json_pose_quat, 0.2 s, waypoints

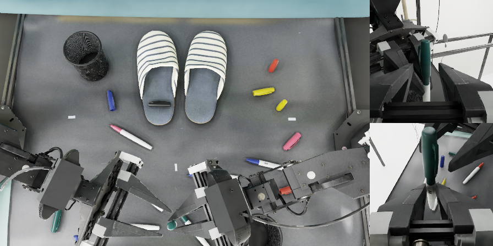R -166 -4 225, -31 84 -45, 94 34 0, 10. L -162 20 270, -34 -94 -2, -94 34 1, 31. Camera -159 -21 784, 28 1 -96, 2 -100 -1
{"right": {"position": [-0.166, -0.004, 0.225], "rotation": [0.432, -0.489, -0.696, -0.301], "gripper": 0.010}, "left": {"position": [-0.162, 0.020, 0.270], "rotation": [0.576, 0.413, -0.581, 0.400], "gripper": 0.031}}

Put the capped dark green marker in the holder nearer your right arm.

{"right": {"position": [-0.167, -0.004, 0.225], "rotation": [0.430, -0.490, -0.695, -0.302], "gripper": 0.000}, "left": {"position": [-0.165, 0.010, 0.278], "rotation": [0.579, 0.410, -0.577, 0.404], "gripper": 0.032}}
